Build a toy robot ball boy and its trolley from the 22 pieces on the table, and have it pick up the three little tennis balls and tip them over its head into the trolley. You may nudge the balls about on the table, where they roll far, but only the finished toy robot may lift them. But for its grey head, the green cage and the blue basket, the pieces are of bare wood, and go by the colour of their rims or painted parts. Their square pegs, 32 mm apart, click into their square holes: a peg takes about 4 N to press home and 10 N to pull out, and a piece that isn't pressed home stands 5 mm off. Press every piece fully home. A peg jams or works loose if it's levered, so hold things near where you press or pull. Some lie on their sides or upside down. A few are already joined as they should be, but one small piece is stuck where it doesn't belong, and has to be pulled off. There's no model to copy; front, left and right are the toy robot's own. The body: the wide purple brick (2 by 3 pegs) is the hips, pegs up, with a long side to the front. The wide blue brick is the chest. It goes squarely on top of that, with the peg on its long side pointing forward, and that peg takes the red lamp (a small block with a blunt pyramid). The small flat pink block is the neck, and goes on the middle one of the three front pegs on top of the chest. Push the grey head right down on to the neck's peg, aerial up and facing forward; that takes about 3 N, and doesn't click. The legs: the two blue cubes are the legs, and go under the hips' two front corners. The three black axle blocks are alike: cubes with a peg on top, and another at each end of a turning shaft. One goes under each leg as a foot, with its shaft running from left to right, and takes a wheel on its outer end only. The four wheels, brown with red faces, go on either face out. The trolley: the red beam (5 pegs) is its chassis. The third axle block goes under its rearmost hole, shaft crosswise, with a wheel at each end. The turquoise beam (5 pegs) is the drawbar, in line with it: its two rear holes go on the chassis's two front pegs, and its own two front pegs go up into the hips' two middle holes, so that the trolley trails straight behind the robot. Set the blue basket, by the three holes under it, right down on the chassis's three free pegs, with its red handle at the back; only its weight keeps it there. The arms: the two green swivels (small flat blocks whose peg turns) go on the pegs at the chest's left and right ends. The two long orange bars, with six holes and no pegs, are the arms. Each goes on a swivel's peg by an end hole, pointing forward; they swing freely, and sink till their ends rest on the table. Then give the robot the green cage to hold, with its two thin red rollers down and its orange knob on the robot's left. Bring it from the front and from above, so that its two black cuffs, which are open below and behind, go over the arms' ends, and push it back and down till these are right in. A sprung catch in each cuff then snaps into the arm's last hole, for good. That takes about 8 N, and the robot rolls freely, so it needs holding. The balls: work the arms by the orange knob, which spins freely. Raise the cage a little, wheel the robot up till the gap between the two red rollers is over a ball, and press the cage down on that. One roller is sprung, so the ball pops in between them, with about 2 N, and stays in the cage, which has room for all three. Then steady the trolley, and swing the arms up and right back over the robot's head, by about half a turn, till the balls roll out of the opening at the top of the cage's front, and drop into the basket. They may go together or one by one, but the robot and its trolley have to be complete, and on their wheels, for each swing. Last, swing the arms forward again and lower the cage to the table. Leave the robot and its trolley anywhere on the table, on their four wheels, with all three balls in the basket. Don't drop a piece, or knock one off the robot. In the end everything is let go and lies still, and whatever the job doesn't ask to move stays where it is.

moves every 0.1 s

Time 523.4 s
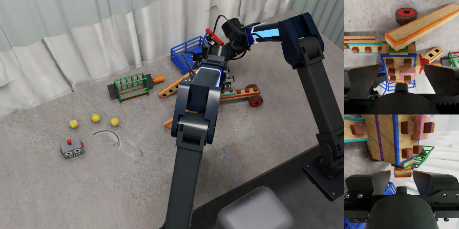C554 R519725465421561490439421498045 L526718439495587549401501487077

R502498501 L497473501503500500500
R503497501 L494474506503500500465
R503497501 L491470511505499500465
R503496501 L490466513506499500479
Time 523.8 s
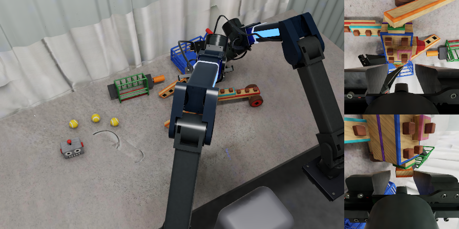C554 R520725465421561489439421498045 L524707443495584554401503486045

R502495501 L488468517508499500500
R503495502 L485473521510500500500
R502495502 L488482516507500500500
R503495502 L486492519509500500500
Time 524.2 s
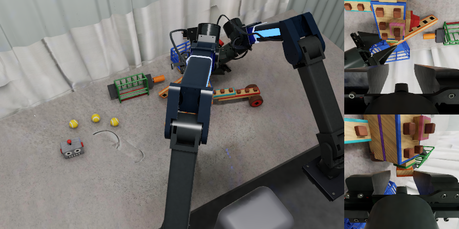C554 R520725465421561489439421499045 L518699450494578563401505485043

R502495502 L483502524512500500500
R503494502 L476510527514499501500
R503494502 L474513526515499501500
R502494502 L486507517511500501500
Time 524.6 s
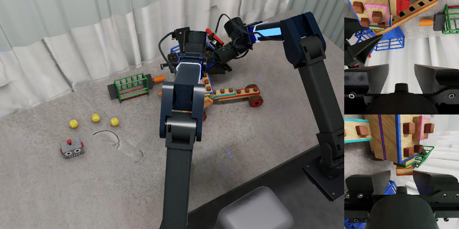C554 R521724466421561489439421498045 L509703458491567574402506483043

R502495501 L484505515511500501500
R503495501 L479506516513499502500
R503494502 L470509515515498503500
R504494502 L468508512516498504500
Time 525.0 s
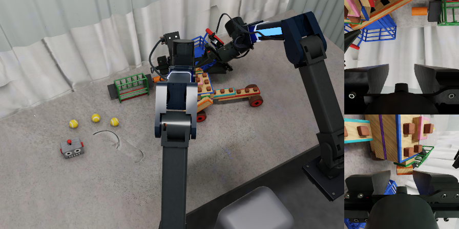C554 R522724466421561489439421499045 L499707463486554583402506480043

R503494501 L470503509517498504500
R503494502 L470502506517498505500
R503494502 L469500501516498505500
R504494501 L469500497516498506500
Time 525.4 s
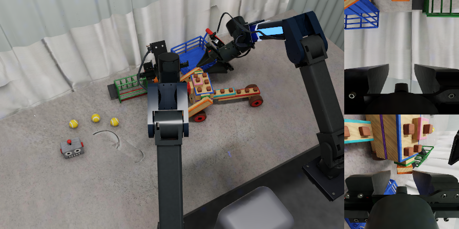C554 R523723466421561489439421499045 L486710464479536591403504476043

R503494502 L470500494516498506500
R503494502 L472502492515497507500
R503494501 L476512492513498506500
R503494502 L479521493512498506500
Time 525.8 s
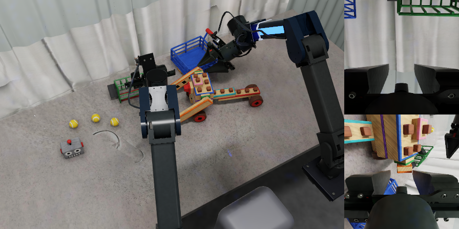C554 R523722466421561489439421499045 L474714461472518594404501471043

R502494502 L488518495508499504500
R503495501 L492520495506500503500
R502494501 L493522495507500503500
R502494502 L490532493505499503500
